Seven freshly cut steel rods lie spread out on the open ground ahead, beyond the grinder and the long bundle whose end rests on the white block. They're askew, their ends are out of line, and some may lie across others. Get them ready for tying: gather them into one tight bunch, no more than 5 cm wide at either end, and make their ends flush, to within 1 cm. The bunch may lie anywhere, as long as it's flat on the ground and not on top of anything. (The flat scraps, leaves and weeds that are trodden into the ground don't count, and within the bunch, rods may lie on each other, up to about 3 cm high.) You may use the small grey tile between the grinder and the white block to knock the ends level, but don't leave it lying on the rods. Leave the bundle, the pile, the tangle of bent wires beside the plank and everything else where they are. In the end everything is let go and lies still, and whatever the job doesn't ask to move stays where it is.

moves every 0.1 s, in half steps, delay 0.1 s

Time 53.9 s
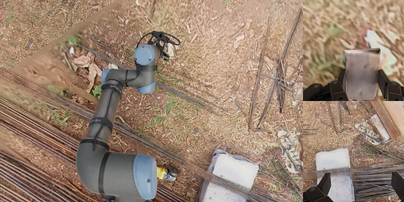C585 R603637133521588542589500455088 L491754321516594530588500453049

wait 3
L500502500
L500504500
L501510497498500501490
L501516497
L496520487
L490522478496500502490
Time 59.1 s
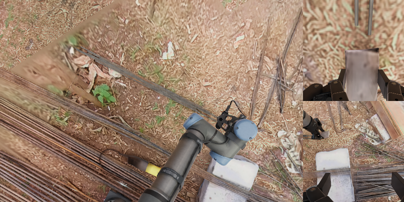C585 R603637133521588542589500455088 L586754221519598490546500589049

L500522513
L496526515498496496490
L477522522
L462516527
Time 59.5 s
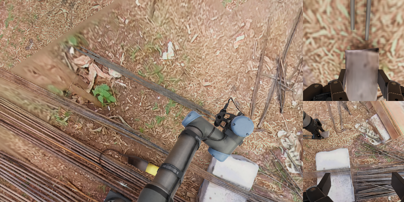C585 R603637133521588542589500455088 L585758224521597490545500590049

L438510532
L429504536
L422502537
L423500539
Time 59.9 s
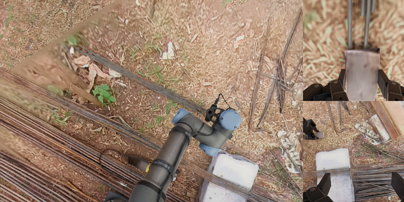C585 R603637133521588542589500455088 L573760230521597489545500590049

L422500537
L423500539
L422502537
L422502540
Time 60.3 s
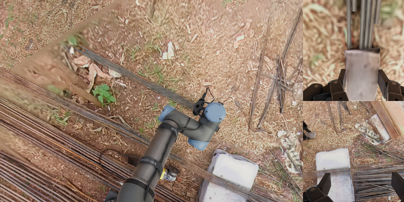C585 R603637133521588542589500455088 L559760237521597489545500590049

L430502534
L439502529
L459502517
L473500513
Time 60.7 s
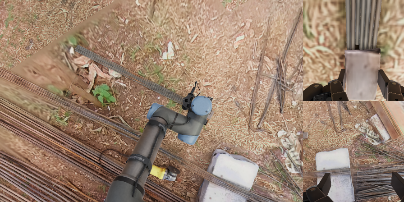C585 R603637133521588542589500455088 L548761242521597490545500590049

L488500503
L492500502
hold
hold
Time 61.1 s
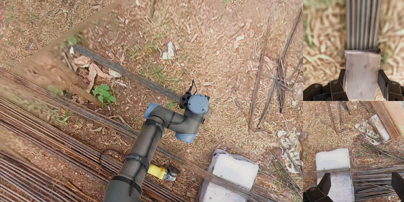C585 R603637133521588542589500455088 L547761243521597490545500590049

hold
L502500499501500502490
L504500498503500505490
L513502494506500513490
L522502490508500516490
L522504490507500514516
L515504490504500509516
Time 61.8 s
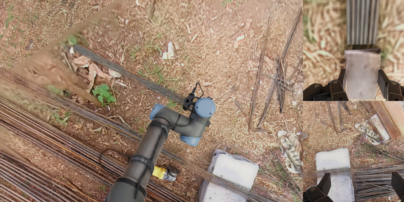C585 R603637133521588542589500455088 L550761241513599494545500590049

L507502497502500504524
L505500497501500502519
L503492501500500500511
L502486499
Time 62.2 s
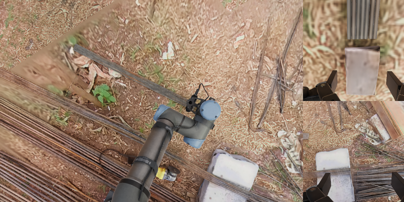C585 R603637133521588542589500455088 L550761241511599495544500590074

L504452498500500500511
L506426499500500500508
L512392497500500500510
L515378495
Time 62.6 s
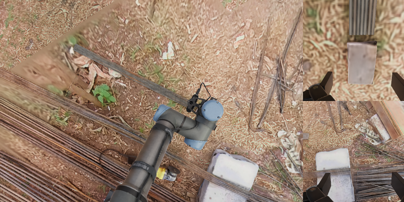C585 R603637133521588542589500455088 L551750241510599494544501590085

L517374494
L517382494
L513420496
L510446497
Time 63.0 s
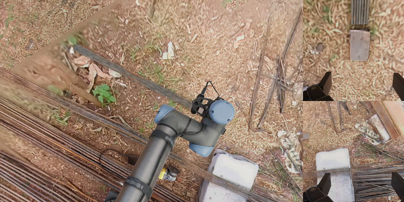C585 R603637133521588542589500455088 L553729240511599494544500590088

L505480497
L504488498
hold
hold
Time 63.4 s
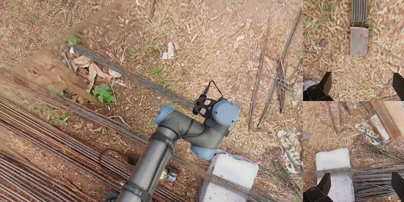C585 R603637133521588542589500455088 L554726239511599494544500590088

hold
hold
hold
hold
